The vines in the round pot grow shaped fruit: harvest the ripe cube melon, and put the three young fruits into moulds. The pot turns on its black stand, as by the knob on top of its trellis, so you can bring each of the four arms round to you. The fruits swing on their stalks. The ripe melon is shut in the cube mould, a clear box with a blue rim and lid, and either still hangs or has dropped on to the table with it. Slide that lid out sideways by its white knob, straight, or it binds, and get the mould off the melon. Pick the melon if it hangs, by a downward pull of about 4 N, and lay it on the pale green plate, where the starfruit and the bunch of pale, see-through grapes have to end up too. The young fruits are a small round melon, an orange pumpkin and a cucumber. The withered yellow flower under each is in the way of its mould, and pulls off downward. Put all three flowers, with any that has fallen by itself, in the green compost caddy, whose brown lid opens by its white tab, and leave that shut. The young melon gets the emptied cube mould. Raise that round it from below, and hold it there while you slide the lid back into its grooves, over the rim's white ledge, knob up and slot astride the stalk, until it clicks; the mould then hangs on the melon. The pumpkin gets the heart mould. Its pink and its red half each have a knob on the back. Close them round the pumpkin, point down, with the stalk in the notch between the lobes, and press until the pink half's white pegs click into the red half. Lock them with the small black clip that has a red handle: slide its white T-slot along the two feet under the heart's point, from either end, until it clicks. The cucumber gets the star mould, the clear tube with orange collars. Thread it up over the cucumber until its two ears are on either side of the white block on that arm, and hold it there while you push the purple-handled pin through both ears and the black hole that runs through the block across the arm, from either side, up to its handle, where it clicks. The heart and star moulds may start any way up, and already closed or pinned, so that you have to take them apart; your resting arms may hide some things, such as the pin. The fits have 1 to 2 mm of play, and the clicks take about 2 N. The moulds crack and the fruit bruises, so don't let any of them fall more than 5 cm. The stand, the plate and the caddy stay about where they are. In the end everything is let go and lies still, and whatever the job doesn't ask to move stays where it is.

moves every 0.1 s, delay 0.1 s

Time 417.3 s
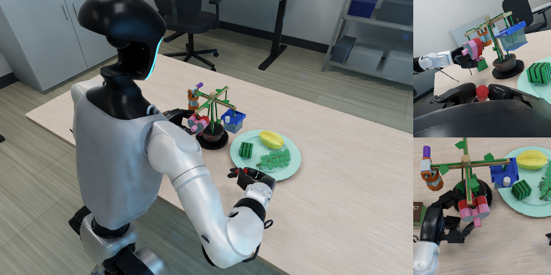C543 R523647371448502585577543546012e507608301 L489644417590492456544500590038e411632394

R483497516507502522492 L499497504
R487499519508500522492 L499498503
R488502520508500522492 L499498503
R490505526508498522492 L499498503
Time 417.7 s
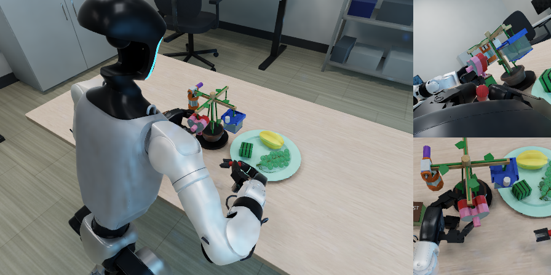C543 R520646377454482587568556548012e507613304 L489644417590492457544500590038e411632394

R491508531508497522492 L500498503
R491510537507495520492 L500498502
R489512538505494518492 L499498502
R489511533503493515492 L499498502
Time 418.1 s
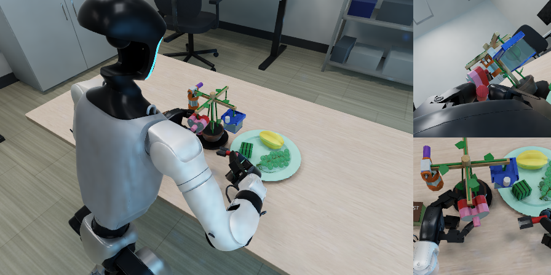C543 R518648389458463583553564555012e509621314 L489644418590491457543500590038e411632394

R487509530502492512492 L499498502
R486506527501492510492 L499498502
R485503525501492508492 L499498502
R487502521501492506492 L499498502
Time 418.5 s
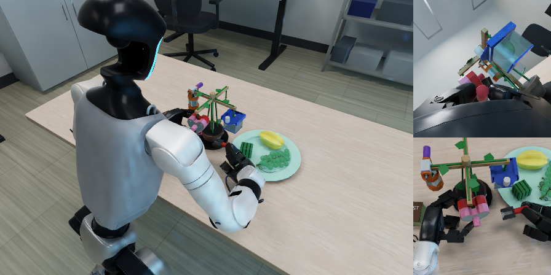C543 R516650400459455579540569560012e511626326 L489644418590491457543500590038e411632394

R490501514501494504492 L499499502
R489500511501495503492
R488498509501496502492
R487495511502496501492
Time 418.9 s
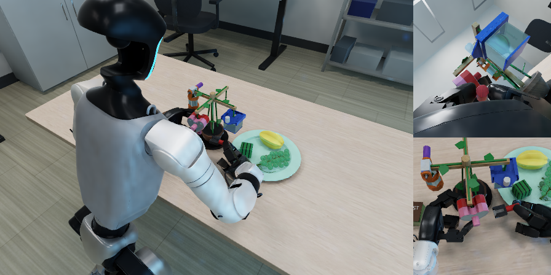C543 R513652404458453578534571562012e511627331 L489644418590491457543499590038e411632394

R489495510502497501492
R489496510502497501492
R489496510502497501492
R489496510502497500492
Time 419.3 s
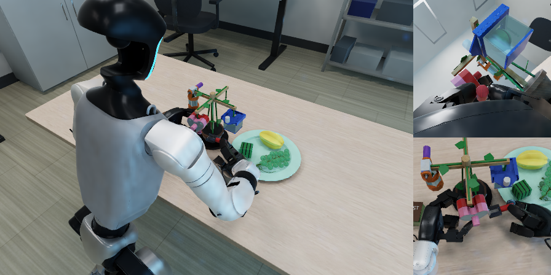C543 R511652407458452577532571562012e511627333 L489644418590491457543499590038e411632394

R491495508501497500492
R493495506501497500492
R495495505502497500492
R495494504502497500492
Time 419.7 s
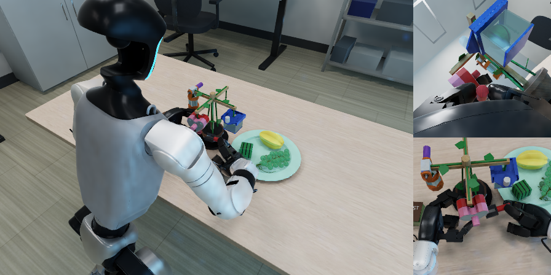C543 R510652408457452577531572562012e510628334 L489644418590491457543499590038e411632394

R495494504502498500492
R495494504502498500492
R495494504502498500492
R495495504502498500492
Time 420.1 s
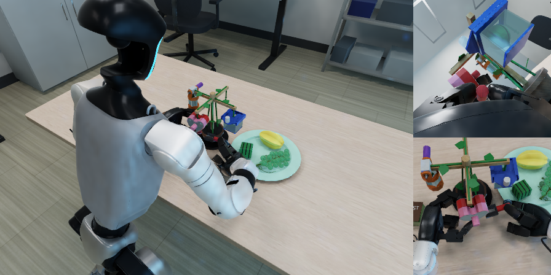C543 R510652408457452577531572562012e511628334 L489644418590491457543499590038e411632394

R495494504502497500492
R495494504502497500492
R495495503502498500492
R495495503502498500492
R495495503502498500492
R495495503502498500492
R495495503502498500492
R495495503502498500492
R495495503502498500492
R495495503502498500492
R495496503
R497496502
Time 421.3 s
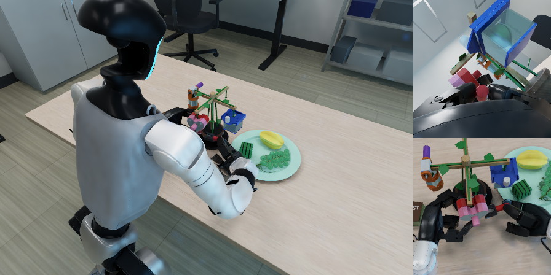C543 R509652408456452576531571563012e511628334 L489644418590491457543499590038e411632394

R499497502
R499497502
R500498502
R500498501
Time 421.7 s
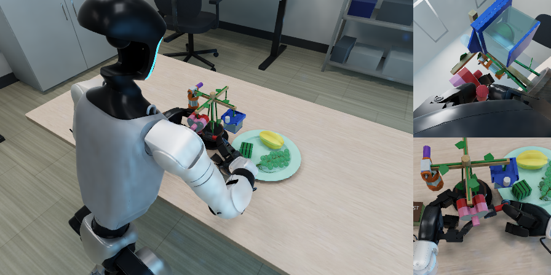C543 R508651409456451575531571564012e510628334 L489644418590491457543499590038e411632394

R500498501
R500498501
R500498501
R499499501
R499499501
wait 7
R497500501503501501492
R495500502505503502492
R494501502505504503492
R495504500503503501492
R495503501
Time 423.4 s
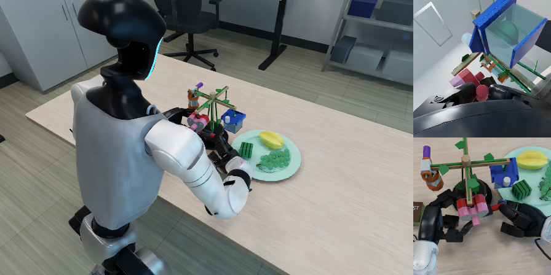C543 R507650410459446574530568567012e509629335 L489644418590491457543499590038e411632394

R494503501
R493503501
R491503501
R490502502 L501499498
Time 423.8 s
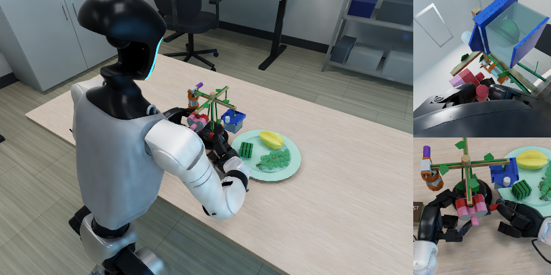C543 R506650411460445574532567567012e507630335 L488644419590492458542499591038e411632394

R489503502 L501499498
R500500500500500500492 L502499498
R500500500 L502499497
L502499496
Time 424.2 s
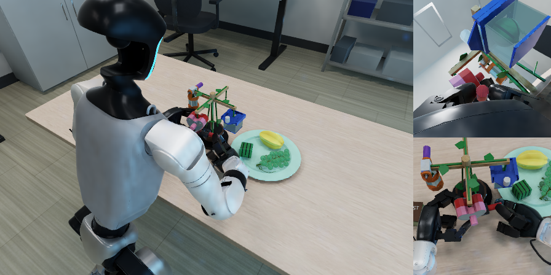C543 R506651411461446574534567566012e507630335 L488644419591493459541499591038e411632394

L502498496
R498500500 L502498497
R499500499 L503498497
R501500498 L502498497
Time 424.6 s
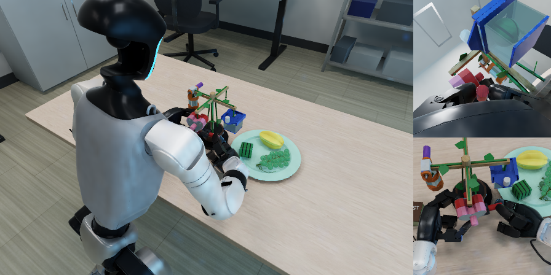C543 R506651411461446574534567566012e507630335 L488644419591492458542499591038e411632394

R499501497500497502492 L502498497
R498502496500496503492 L502498497
R496502498500497502492 L502498498
R493502500 L502498499
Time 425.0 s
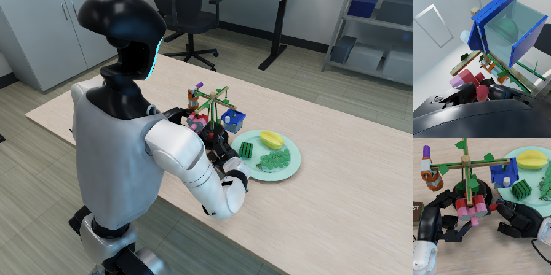C543 R506651411460445573531567567012e507630335 L488644418590492457543499590038e411632394

R491502501 L502498499
R490502502 L502498499
R489502502 L502498498
R488501502 L502498498
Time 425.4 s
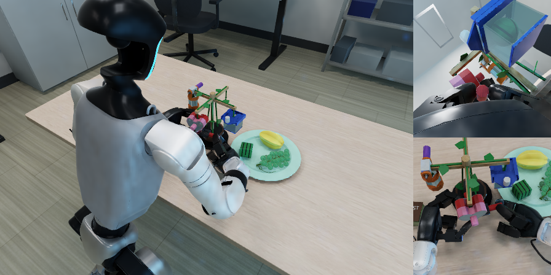C543 R506651411461445574532567567012e507630335 L488644419591493459541499591038e411632394

R486501502500497501492 L502498497
R500500500500500500492 L502498497
R500500500 L502498496
R500500499 L502498496
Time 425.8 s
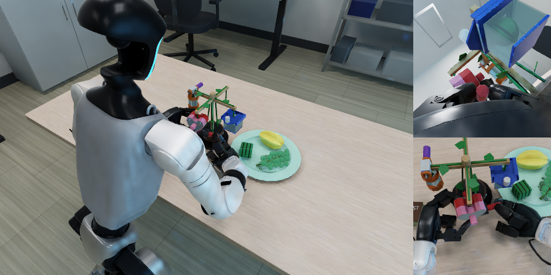C543 R505651412461445574534566567012e507630336 L488644420591493459541499591038e411632394

L502498496
R498500499 L502498497
R499501499 L502498497
R501501498 L502498497
R501503497500497502492 L502498497
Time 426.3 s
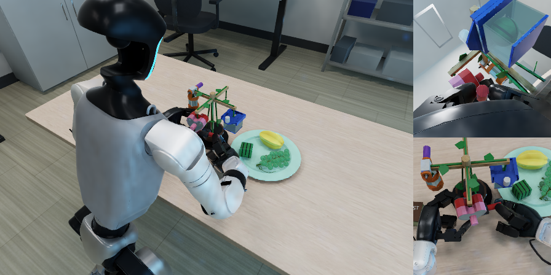C543 R506651412461445574533567567012e507630336 L488644419591493459541499591038e411632394

R500504498499496502492 L502498497
R497505499499496501492 L501498498
R494505500499497501492
R492504500
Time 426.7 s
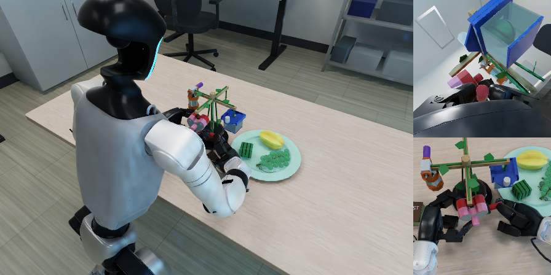C543 R506651412461444573530567568012e507630336 L489644418590492457543499590038e411632394

R490504501
R489503502
R487503503
R486503502498497501492
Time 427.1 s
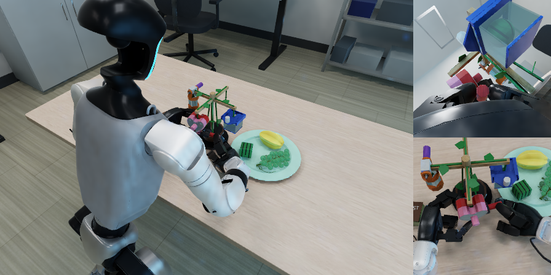C543 R506651412461444573531567568012e507630337 L488644419591492458542499591038e411632394

R485502502499497501492
R483502502499497501492 L501499498
R482502503499497502492 L502499498
R500500500500500500492 L502499497
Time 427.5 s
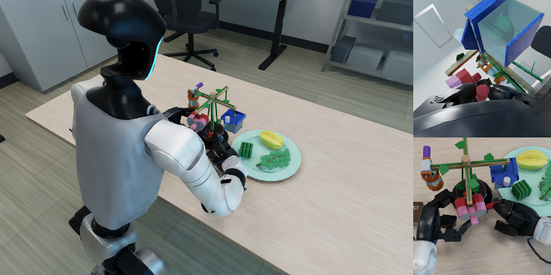C543 R505651413462445574533567567012e507630337 L488644419591493459541499591038e411632394

R500500500 L502499496
R499500499 L502498496
R499500500 L502498497
R498500499 L502498498
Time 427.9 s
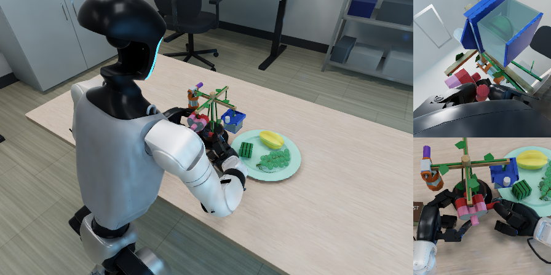C543 R506652413462445574533567566012e506630337 L488644419591493458542499591038e411632394

R497500499 L501499498
R499500499 L501499498
R501500498 L501499499
R502500496
R504500496
R502500495
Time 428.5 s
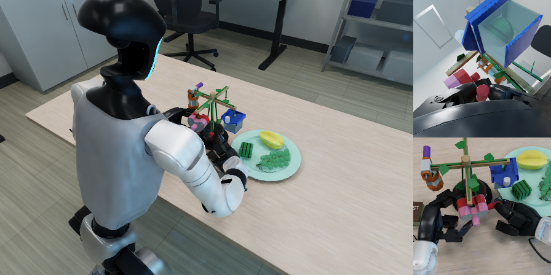C543 R506651412461445574532567567012e507630337 L489644418590492457543499590038e411632394

R500500495499498500492
R499499494
R497499494499498501492
R496499497
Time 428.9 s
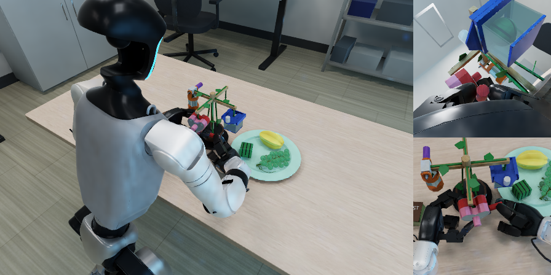C543 R506651411460445573531567567012e508630336 L489644418590491456544499590038e411632394

R494500499
R492501500
R491501501
R490502501
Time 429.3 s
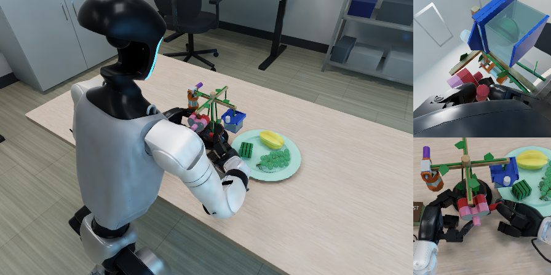C543 R506651411460446574532567567012e507630335 L489644418590491457543499590038e411632394

R489502501
R487502501
R486501502499497501492 L501500498
R485501502500497501492 L501500497
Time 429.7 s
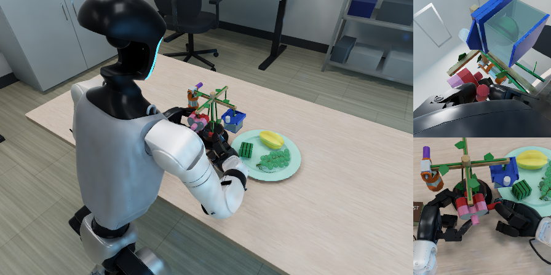C543 R505651412461446575534567566012e507630336 L488644419591492459541499591038e411632394

R484501502500497502492 L502500496
R483501503500496502492 L502500495
R481501502500496502492 L502500495
R500500500500500500492 L502499494499503499490
